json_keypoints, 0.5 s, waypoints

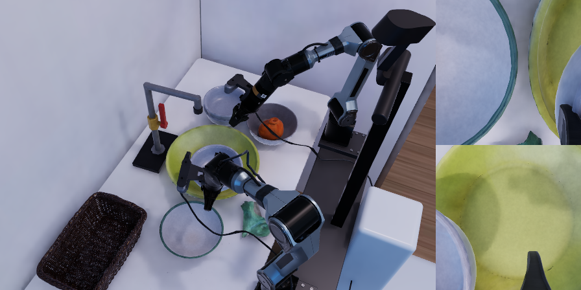R 288 -91 195, 44 23 -87, -8 -95 -30, 42. L 265 150 154, 26 -28 -92, 22 -91 34, 6. Camera -46 754 1186, 27 -57 -78, -90 -43 0
{"right": {"points": [235.9, -119.2, 298.8, 290.8, -61.7, 203.8, 285.7, -120.3, 185.4]}, "left": {"points": [233.8, 183.3, 264.8, 268.1, 137.9, 158.4, 262.2, 161.9, 149.5]}}

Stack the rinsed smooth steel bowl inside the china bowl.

{"right": {"points": [261.9, -182.3, 290.3, 322.3, -130.8, 195.1, 309.4, -188.6, 176.0]}, "left": {"points": [217.2, 253.7, 266.4, 255.4, 215.2, 158.9, 249.2, 233.0, 152.2]}}
